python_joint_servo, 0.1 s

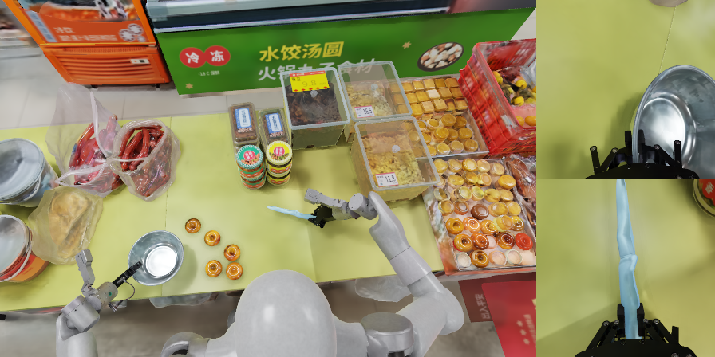R joints 26 47 -34 -93 8 38 60, 443 -159 54, 20 53 -82, 94 -35 0, 13. L joints 53 48 -46 -105 -96 52 3, 295 487 85, 61 -20 -76, 36 -79 49, 6. Camera 35 27 1226, 45 -2 -89, -7 -100 -1
right.servo_j([0.445, 0.815, -0.595, -1.625, 0.131, 0.659, 1.039])
right.gripper.move(0.013)
left.servo_j([0.928, 0.840, -0.809, -1.825, -1.683, 0.911, 0.055])
left.gripper.move(0.006)

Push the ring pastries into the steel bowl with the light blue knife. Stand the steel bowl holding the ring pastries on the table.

right.servo_j([0.476, 0.780, -0.624, -1.615, 0.108, 0.668, 1.049])
right.gripper.move(0.000)
left.servo_j([1.038, 0.762, -0.872, -1.902, -1.561, 0.924, -0.086])
left.gripper.move(0.000)
